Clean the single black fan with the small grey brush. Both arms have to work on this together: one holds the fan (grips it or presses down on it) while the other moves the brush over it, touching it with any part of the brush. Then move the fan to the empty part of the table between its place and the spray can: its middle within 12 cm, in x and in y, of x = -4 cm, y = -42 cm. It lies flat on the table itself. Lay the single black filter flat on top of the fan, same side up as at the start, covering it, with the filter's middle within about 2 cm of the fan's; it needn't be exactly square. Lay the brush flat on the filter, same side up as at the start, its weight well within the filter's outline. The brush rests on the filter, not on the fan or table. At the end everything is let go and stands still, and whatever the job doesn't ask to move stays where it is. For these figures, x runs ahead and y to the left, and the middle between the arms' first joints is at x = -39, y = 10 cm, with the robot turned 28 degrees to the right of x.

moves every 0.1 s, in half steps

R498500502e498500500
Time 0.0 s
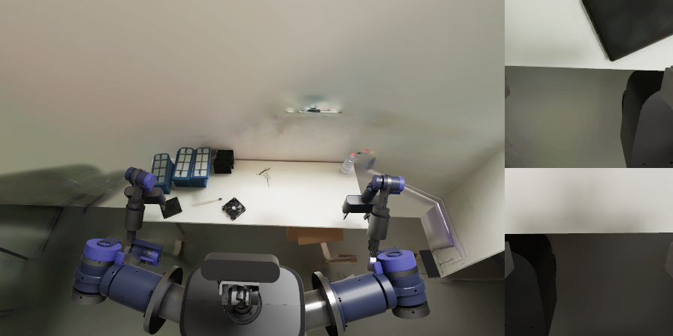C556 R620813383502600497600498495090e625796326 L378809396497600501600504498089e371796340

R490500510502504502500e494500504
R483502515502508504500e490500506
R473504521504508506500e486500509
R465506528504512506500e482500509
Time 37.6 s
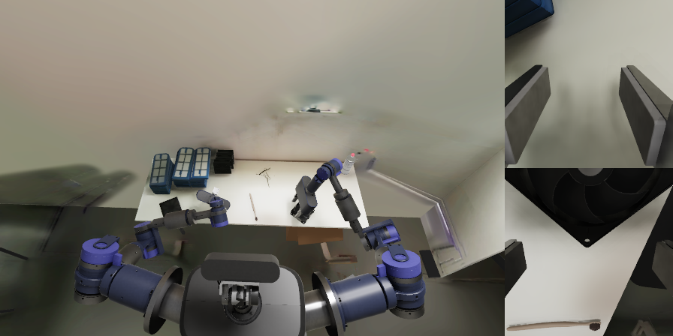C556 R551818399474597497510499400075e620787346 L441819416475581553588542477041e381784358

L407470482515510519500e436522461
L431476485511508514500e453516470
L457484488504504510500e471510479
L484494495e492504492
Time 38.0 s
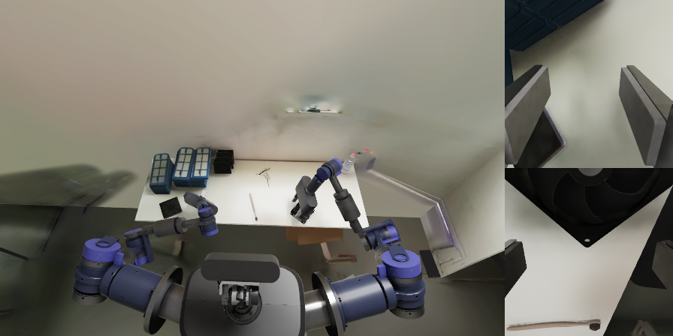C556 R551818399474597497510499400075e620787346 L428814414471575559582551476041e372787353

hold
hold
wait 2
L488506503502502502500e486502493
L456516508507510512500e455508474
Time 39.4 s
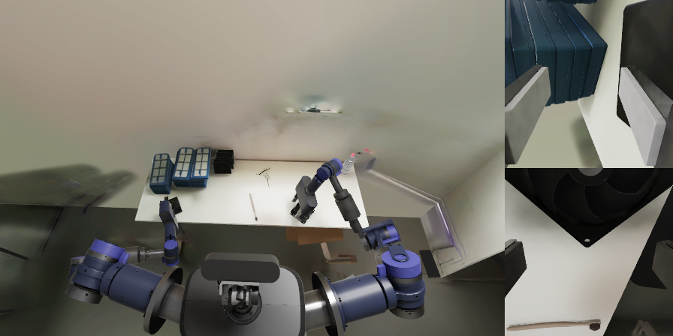C556 R551818399474597497510499400075e620787346 L389819412471539587514592464041e328781323

L490498492502508510500e481488487
hold
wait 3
R498500500500498500500e498498502
R490502502502492500500e490498504
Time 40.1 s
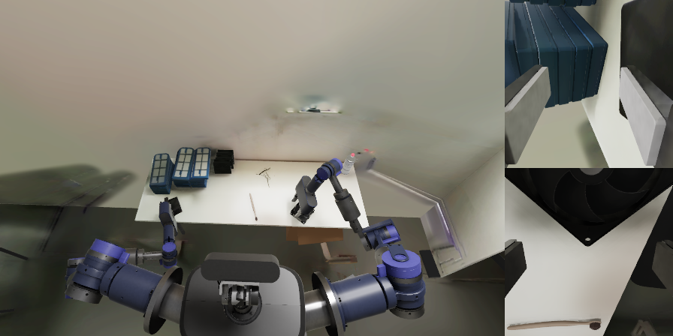C556 R550818399474597497511500401075e619786346 L389819411473538588512593464041e327780322

R480502509502486500500e482496509
R470504511504478500500e473494513
R463504514506472500500e465494516
R455506514506468500500e457492518
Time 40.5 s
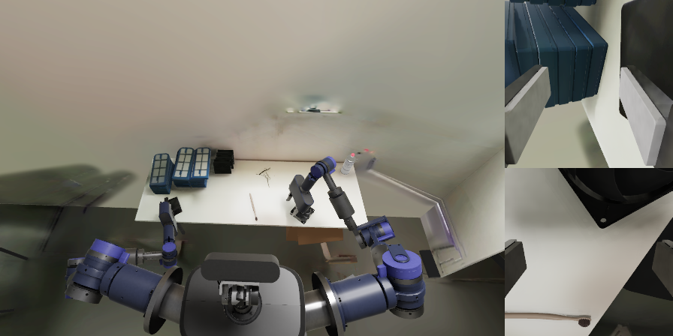C556 R544819401475597495528503404075e614785349 L389819411473538588512593464041e327780322

R447506516508462500500e451488522
R441506517508458498500e445484525
R437504517508454498500e439482525
R433504515510450498500e437480523
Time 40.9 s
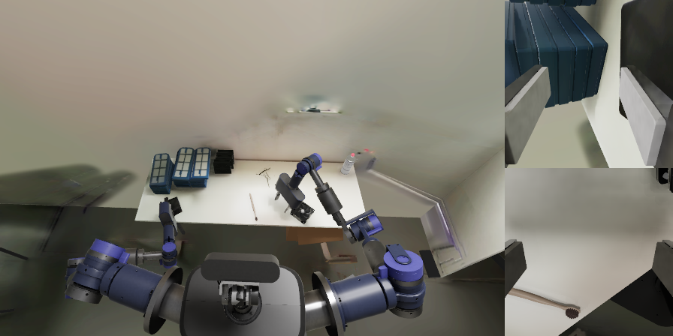C556 R532821405478597493558507419075e602782354 L389819411473538588512593464041e327780322

R433504513510448496500e437478521
R432502511510446496500e435474521
R432500511512446495500e435472519
R434502509512446493500e435472517
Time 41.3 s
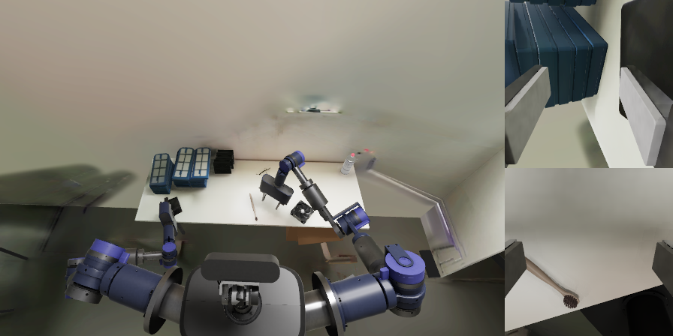C556 R520821407483598493583510445075e591778357 L389819411473538588512593464041e327780322

R438500507510446492500e437470515
R442498507510448492500e439468513
R448498506510450492500e442470509
R454498504508452492500e448472506
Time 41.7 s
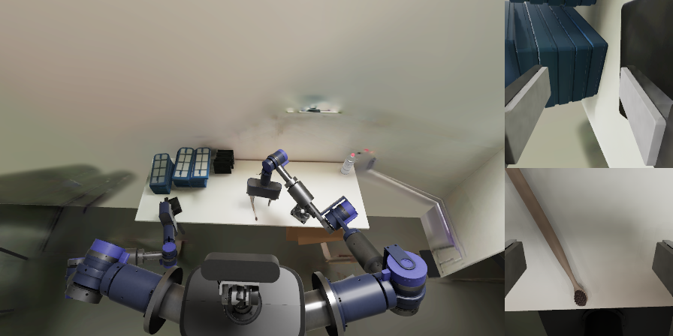C556 R507822409493600495599507487075e577771360 L389819411473538588512593464041e327780322

R458496504506456492500e452472504
R464496504506462492500e458476504
R472496501506468494500e466480502
R480496501504474494500e474486499
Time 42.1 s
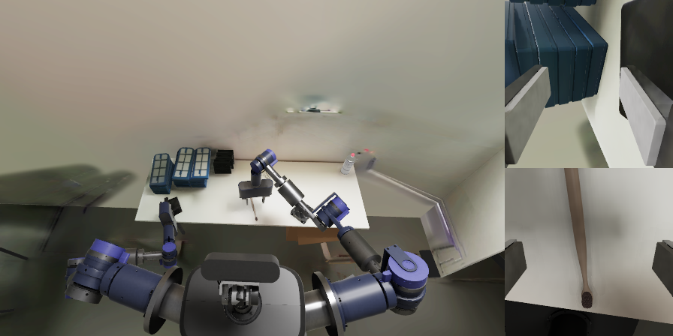C556 R501821409499600498599501514075e569766361 L389819411473538588512593464041e327780322

R484498501504480496500e480488501
R490498500502490498500e490492500
Re494496500
hold
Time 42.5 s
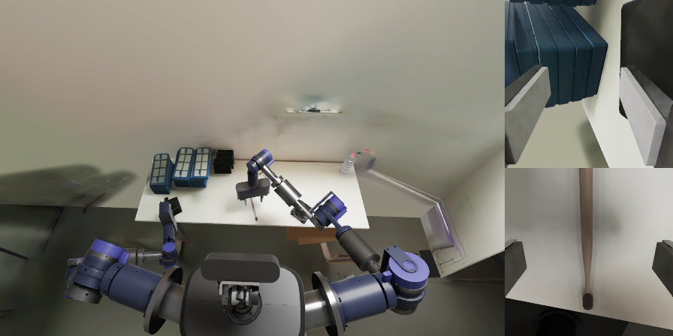C556 R499821409501600499598500520075e566765361 L389819411473538588512593464041e327780322

hold
hold
hold
R498510500500498500490 L502506498
R498520500500498500490 L502512500
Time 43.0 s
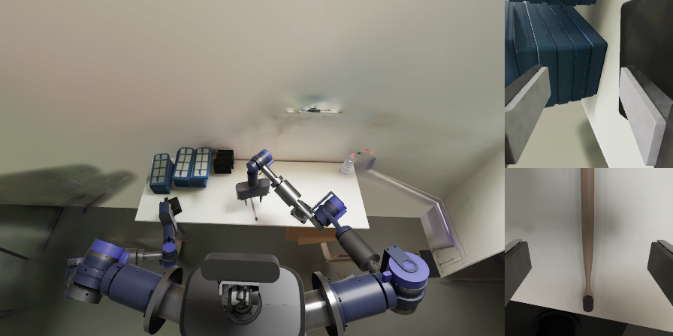C556 R499822410500600499598500521068e566765361 L389820411472538588512593464041e327780322

R500514500 L502508500
R500512500500500500488 L500508500
R500516500500500500488 L500510500
R500516500e491510486 L500508500e503508482
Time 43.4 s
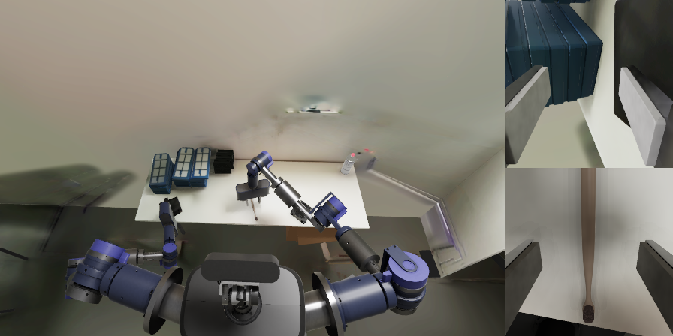C556 R499824410500600499598500521056e566766360 L388821412472537588511593464041e327781322

R498514500500500500488e489510486 L500508500e503510480
R498514498500500500489 L500508498
R500512498 L502508500
R500510498 L500506500
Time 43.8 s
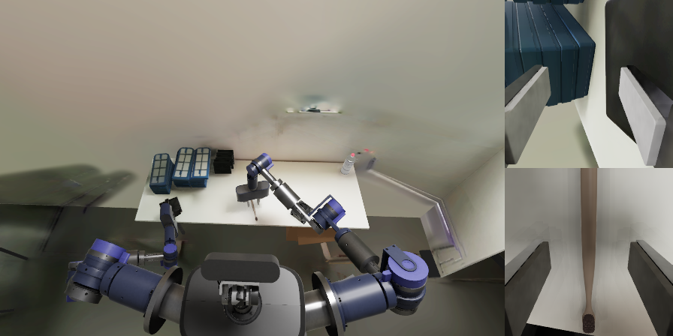C556 R499827410501600500598499521045e565767358 L389823411472538588511593464041e327782319

R500510500500500500492 L500506500
R500510500500500500492 L500506500
R500508500 L500506500e503506486
R498508500 L502504500e503508484
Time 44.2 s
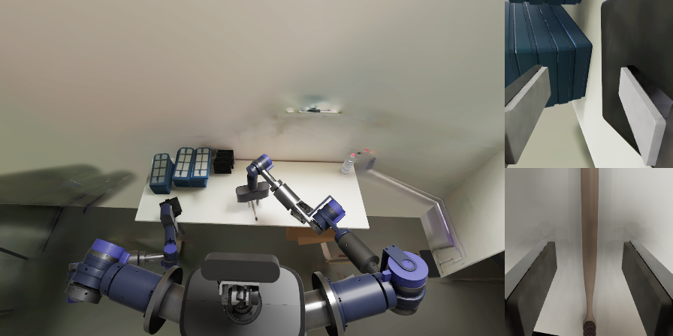C556 R498829410500600500598500521038e565768357 L389824411472537589512593464041e328783318

R500506500 L500504498
R500506500e492506490 L500504500
R500504500e491506488
R498504498 L500502500
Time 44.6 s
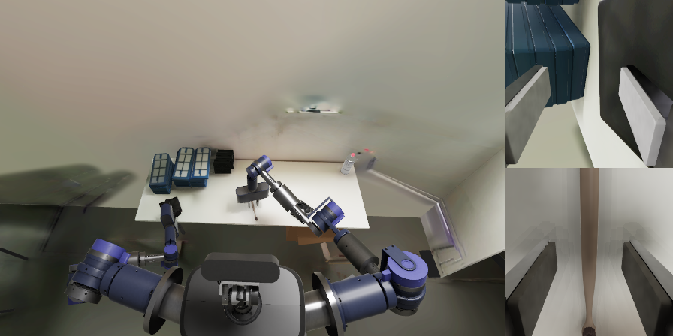C556 R499831410501600500598499521038e564769356 L389824411472537589511593464041e328783317

R500506500 L500504500
R500506500 L500504500e501506486
R500504500 L500502500e503506484
R500504500 L500504498
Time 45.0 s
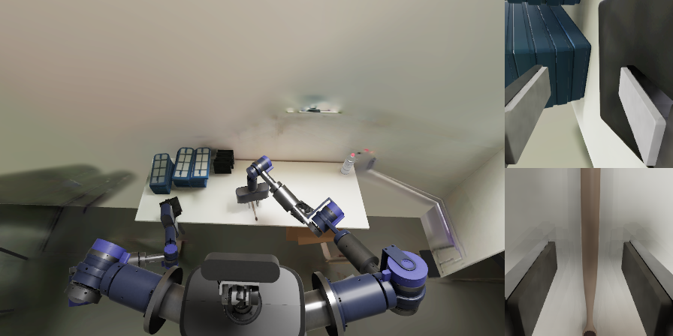C556 R499831410501600500598499521038e564769356 L389824412472537589512593465041e329784315

R500506500 L500504498
R500506500 L500504500
R500504500 L502504500
R500504500 L500506500
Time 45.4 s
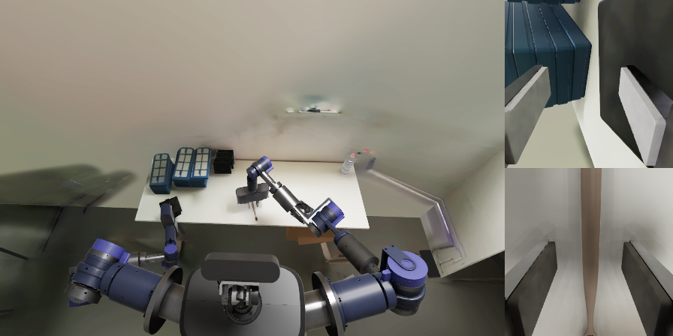C556 R498832410501600500598499521038e564769356 L389824412472536589511593465040e329784315

R500506500 L500506500
L502504498e503506486
Le501504486
L500504498
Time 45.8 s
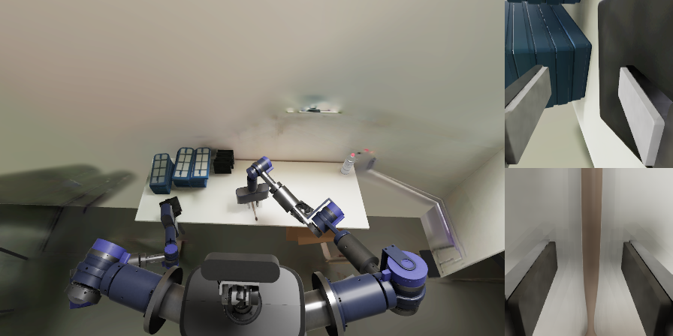C556 R498833410500600500598500521038e564769355 L389825412472536589511593466040e329785314

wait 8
R500504500
R500506500
R500504500500500500462
R500504502500500500462
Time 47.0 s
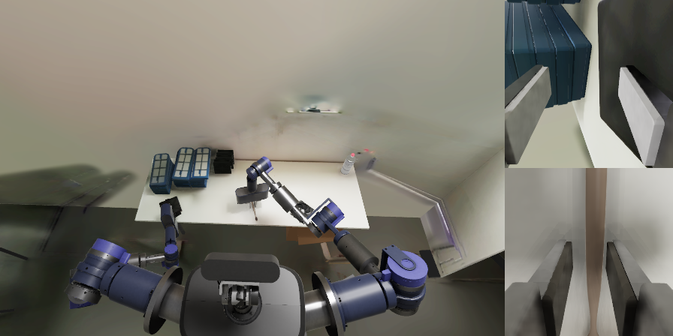C556 R498833410500600500598500522014e564769355 L389825412472536589511593466040e329785314

R502504498500500500480
R502502498500500500491
R500496500500500500491
R500500500500500500491
R500494500 L499504488
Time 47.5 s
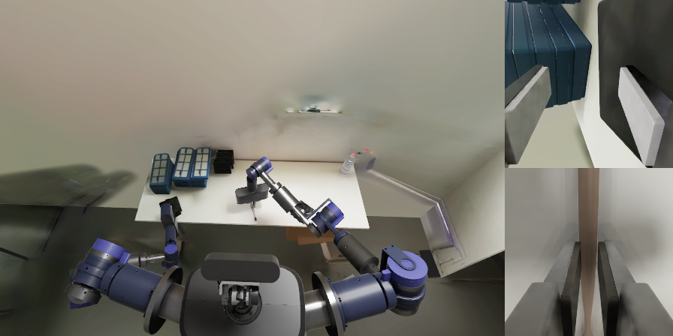C556 R498833409500600500598500522010e564770355 L389825412472536589511593466040e329785313

R500488500 L499502478
R500486500 L499504474
R500486500 L499504476
R500486502 L499502476
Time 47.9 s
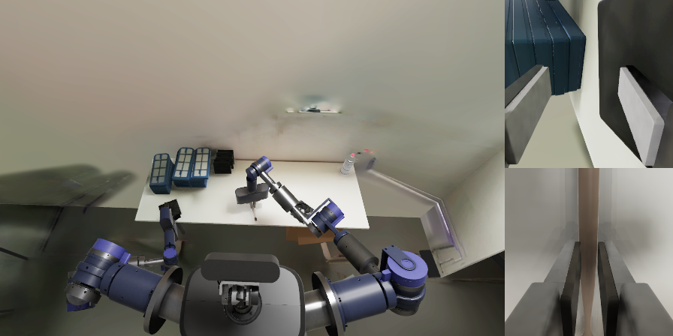C556 R498831409501600500597499522010e564769355 L389825407472536589511593465040e328785311

R500486502 L499504474e499504472
R500486500 L499504474e499504468
R500484500 L499504474
R500484500 L499504474
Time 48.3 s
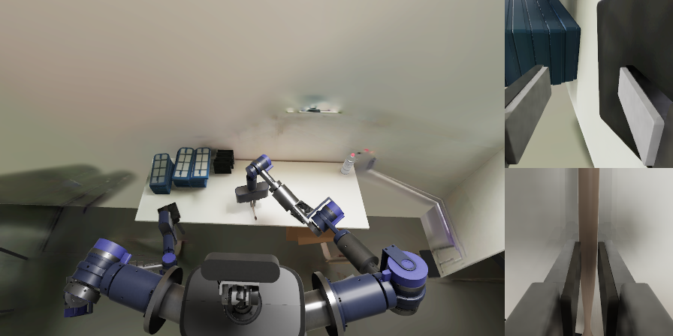C556 R498828409501600500597499522010e563768356 L388825402472536589511593466040e328785306

R500486500 L501504474
R500486500 L501502474
R500486500e490498496 L499502476
R500486502e490498494 L499492484
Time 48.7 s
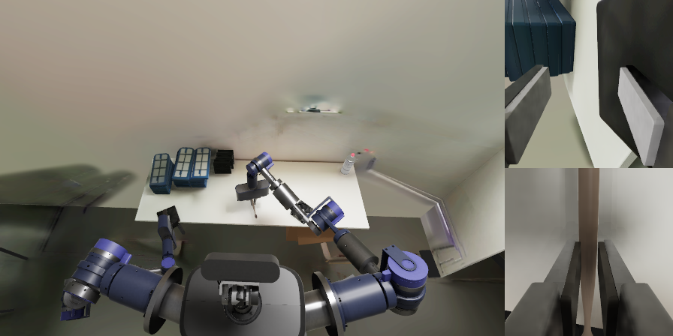C556 R499824410501600500598499521009e563768357 L388824397472537589511593465040e327785303

R500486498 L500482492e499500478
R500486498 L500478494e499502478
R500486500 L500478494
R500492500 L505488488504498502500
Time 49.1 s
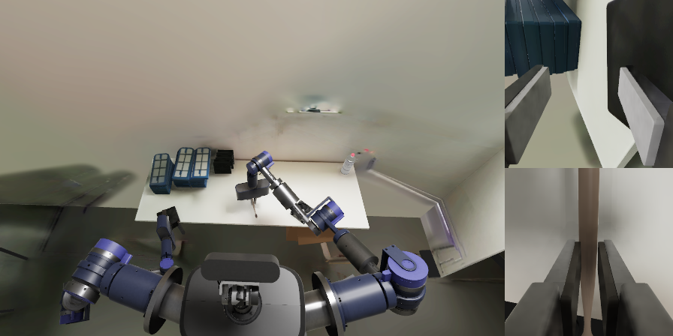C556 R499822409501600500598499521009e562767356 L388821395472537589511593465040e328785300

L511496481510498504500
L513500481512498505500
L513500481510496506500e529520475
L513500479510496504500e531520475
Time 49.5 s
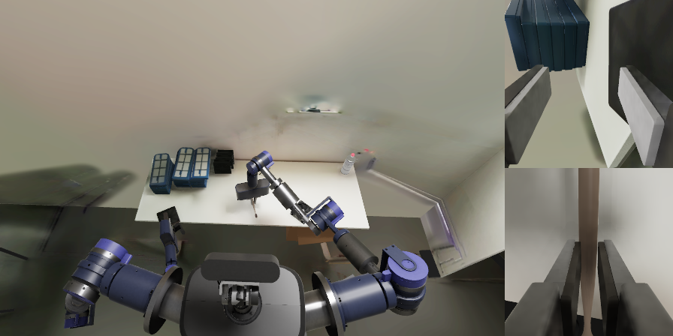C556 R499822409501600500598499521009e562767357 L391820391469529591509596473040e332789297

L513502477510496504500
L513502479512496505500
L515504481512496503500
L515504481510496504500
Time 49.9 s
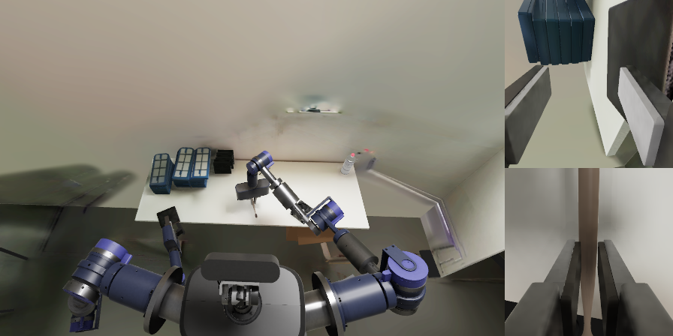C556 R499822409501600500598499521009e562767357 L393821387465520592506598481040e338792294

L513506481510496504500
L508504490506498502500
L508504490506498504500
Re492502492 L509506488508498504500
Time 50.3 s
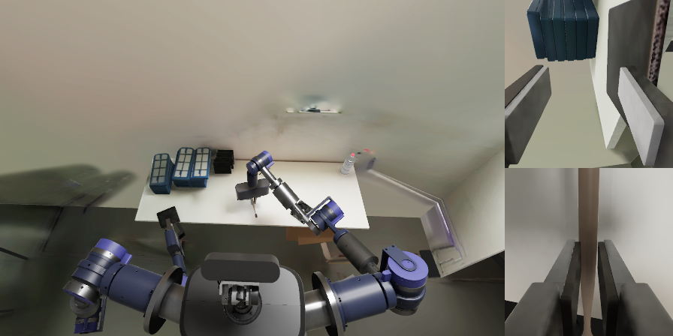C556 R499822409501600500598499521009e562767357 L395822384463514592505599487040e341794294

Re490502492 L510506490506498502500
L508504490504498502500
L506506490506498502500
L506506492506498502500
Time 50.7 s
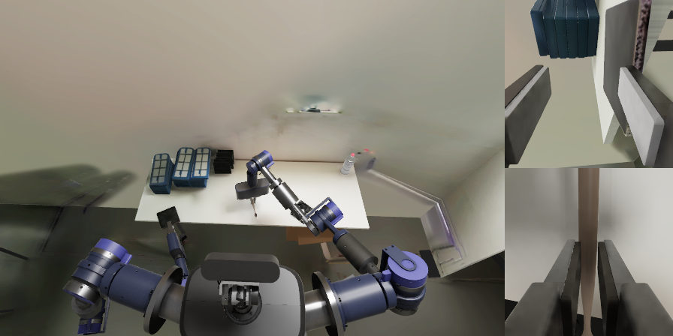C556 R498821410500600500598500521009e561767356 L396823382461509592503600491040e345795293

L506504494
L506504494504498502500
L506506494
L506506494502500502500
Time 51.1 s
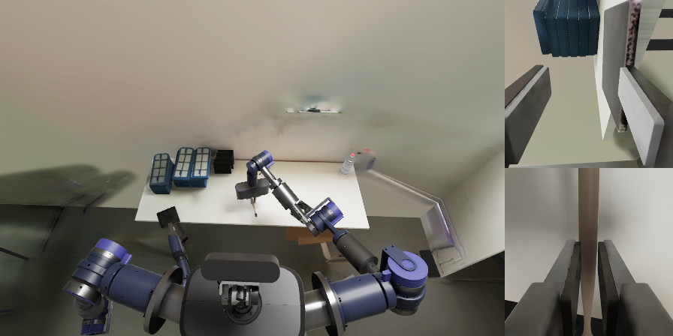C556 R499821410501600500598499521010e561767356 L397824381460507591502600494040e347796292

L504504496504500502500
L502504496
L502504496
L502502496502498500500
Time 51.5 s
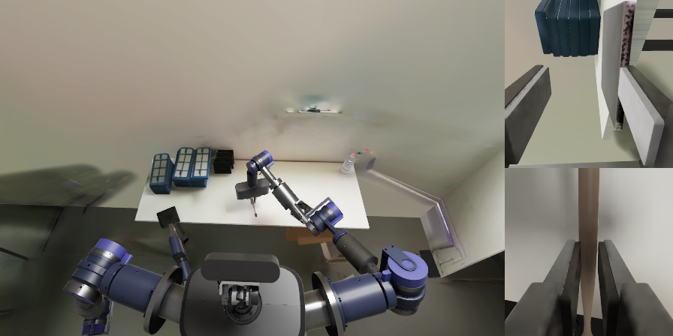C556 R499821410501600500598499521010e561767356 L398825380460504591501600496040e348797292

L504502498
L504504498
L502502498502500502500
L502502496
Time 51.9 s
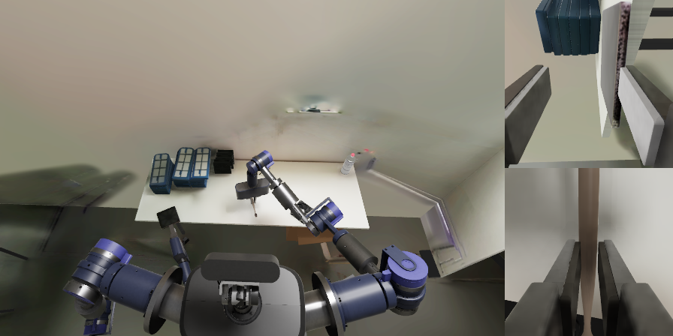C556 R499821410501600500598499521010e561767356 L399825379459503591501600497040e350798292

L502504496
L502504498502498500500
L502502498
L504502498502500502500
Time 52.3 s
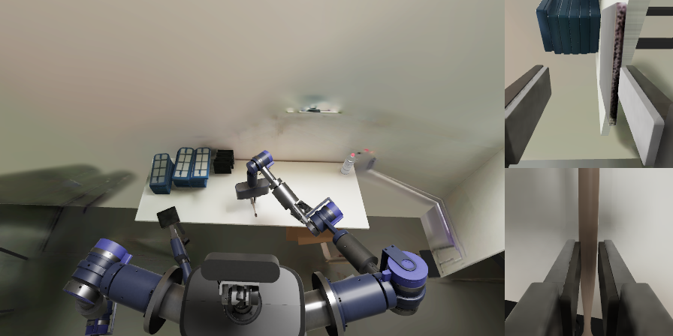C556 R499821410500600500598499521010e561767356 L399826378459502591500600498040e351798292

L504504496
L502504496502500500500
hold
hold
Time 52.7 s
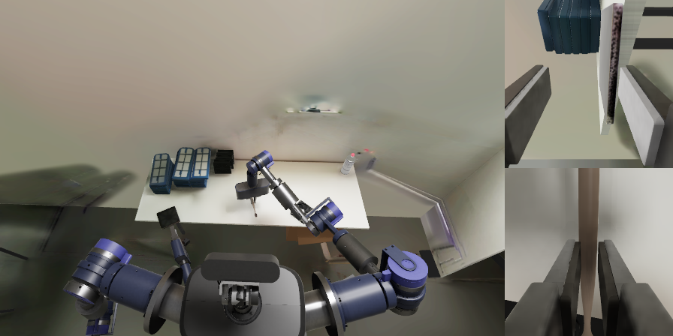C556 R499821410501600500598499521010e561767356 L399827378459501591500600499040e351798292

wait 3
R514496505498502500491e510502504
R557488515496506502491e539514510
R607480525496508504491e577530515
R659472529496512506491e613540515
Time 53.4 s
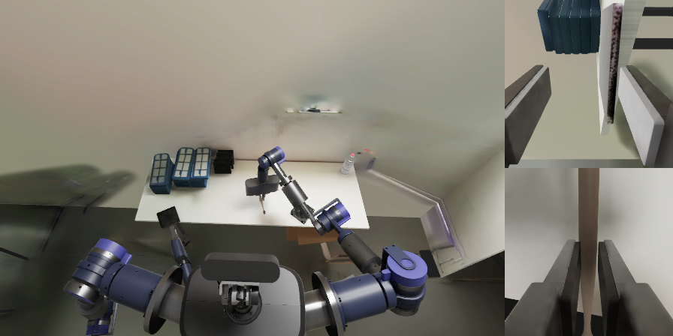C556 R514817413498600498598502518010e572771358 L399827378459501591500600499040e351798292

R697464523496514504491e637542510
R717462510500514500491e646538501
R718458494502514496491e646532491
R695460481504510494491e631522486
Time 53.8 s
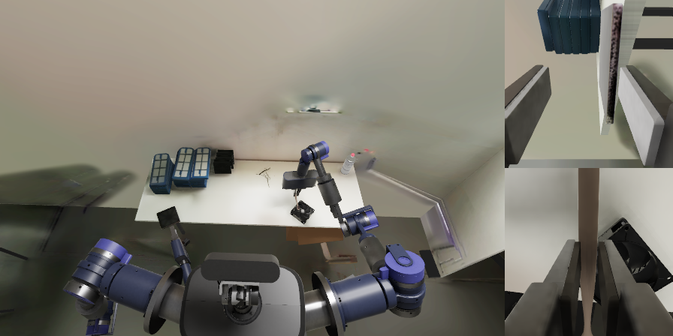C556 R557809414498600498600502509010e600778358 L399827378459501591500600499040e351798292

R655468477504508494491e605514483
R595480482502506496491e565506487
R538494492e526502495
R506500500
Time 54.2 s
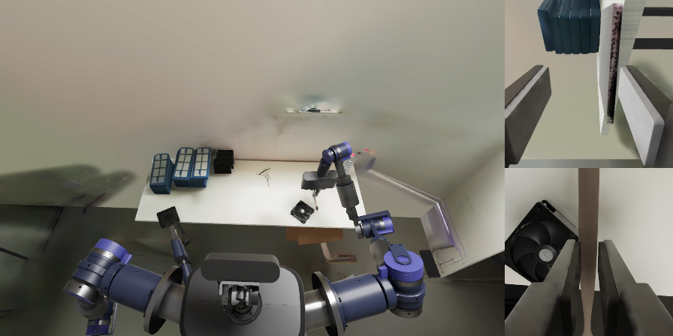C556 R574805411501600499600499505010e613779356 L399827378459501591500600499040e351798292

hold
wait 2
L496508504
L492516508500498500500
L488518511
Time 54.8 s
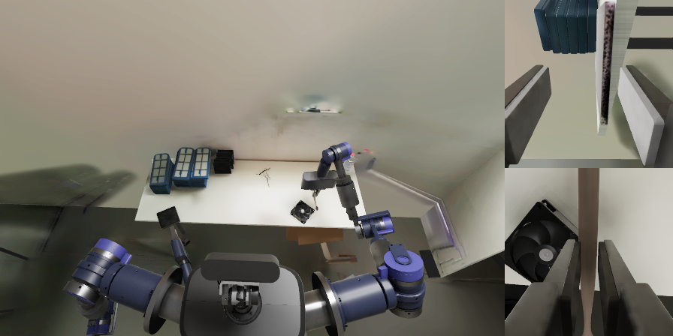C556 R574805411501600499600500505010e613779356 L399829378458500591500600500040e352798292

L488518511
L489514513
L489510515500498500500
L491506516
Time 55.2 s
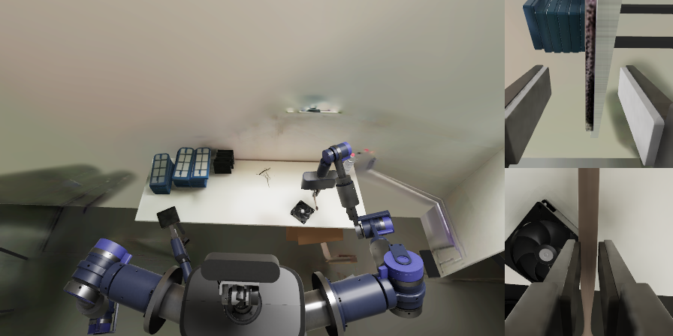C556 R574805411501600499600500505010e613779356 L397831381458501591501600500040e352799293

L493504516
L491502518
L491500518
L495500512
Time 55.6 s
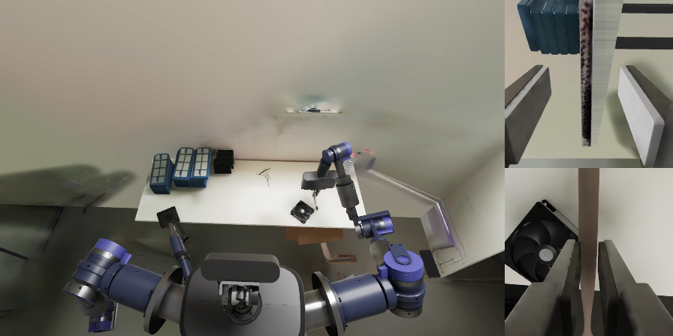C556 R574805411501600499600500505010e613779356 L395832384457501590501600500040e351798295

L496500508
L498500504500500500460
L498500502500500500460
L498500500500500500478
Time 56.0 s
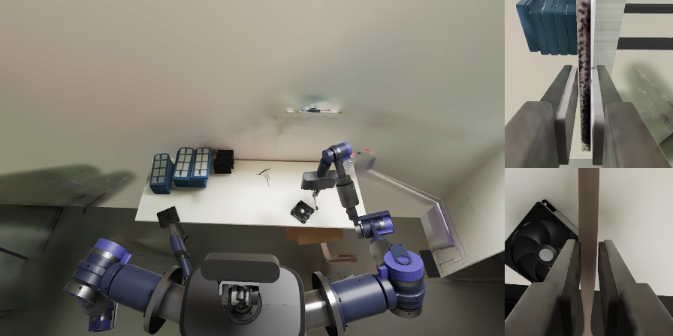C556 R574805411501600499600500505010e613779356 L395832385457500590500600500008e351798295

L500500500500500500493
L500500500500500500493
L500500500500500500493
L500490500
L500478500
L500474500
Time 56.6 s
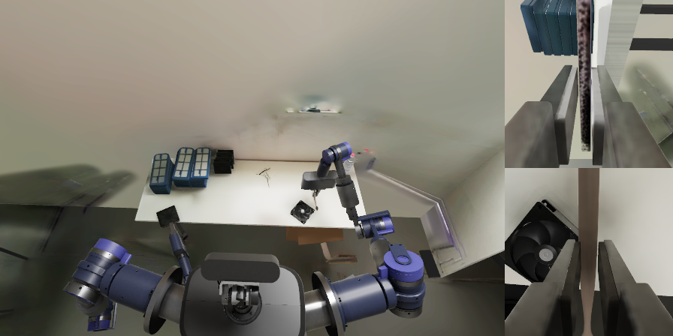C556 R574805411501600499600500505010e613779356 L395829386457501590501600500007e350798296

L500474500
L500474500
L500472500
L498486500
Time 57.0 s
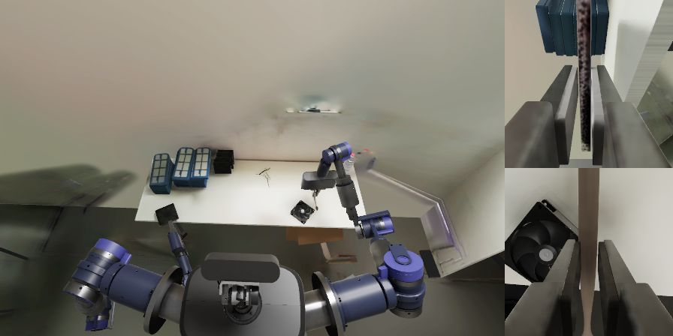C556 R574805411501600499600500505010e613779356 L395824386457501590501600500007e349797296

L500496500
hold
hold
L589508520500518496493e533514523
L789512549500560490493e609536573
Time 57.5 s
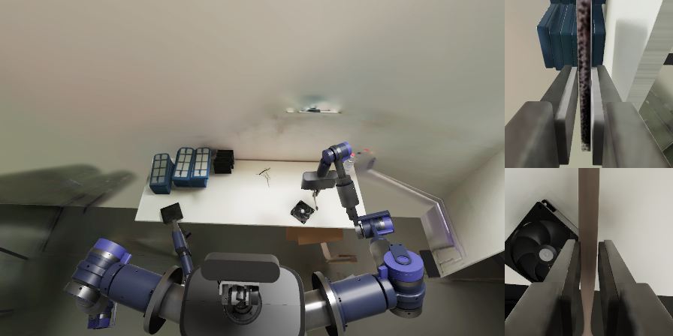C556 R574805411501600499600500505010e613779356 L411826389469502595502600499007e353799299

L736504537500548492493e589528560
L777474517506556492493e607518573
L792468503508562496493e614512577
L670468498508534496493e568504545
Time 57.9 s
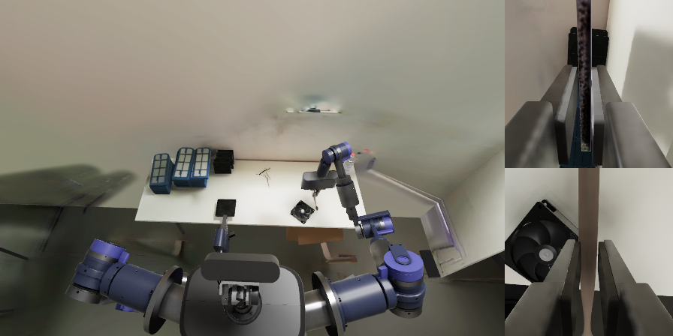C556 R574805411501600499600500505010e613779356 L465821392507499600508600500007e374803313

L530492501
hold
hold
hold
L544502502500510500493e517500515
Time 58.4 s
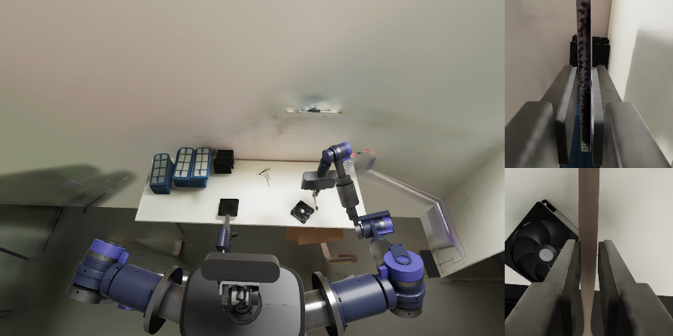C556 R574805411501600499600500505010e613779356 L469821392510498599507600501007e379803316

L652506499498532498493e566494549
L760502492498556498493e620482587
L821486477502570502493e655460607
L809476466508568508493e661440603
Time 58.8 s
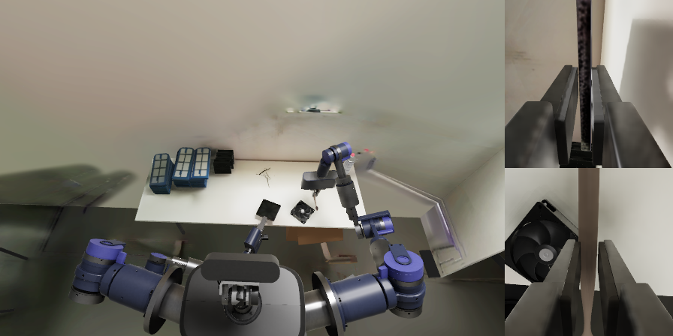C556 R574805411501600499600500505010e613779356 L522822388549499587506600498007e400798331

L745474465510556510493e634436580
L651476479508534508493e588452550
L558488493504512504493e535478520
L510496500
